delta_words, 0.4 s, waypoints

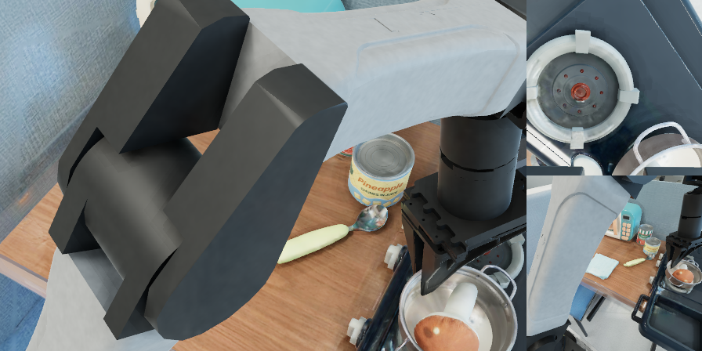R 145 511 265, 16 97 -16, 35 -20 -92, 6. Camera 588, 0 80 60, 100 0 0

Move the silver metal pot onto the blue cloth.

R left 8 up 28 away 3 cw 1 close 6
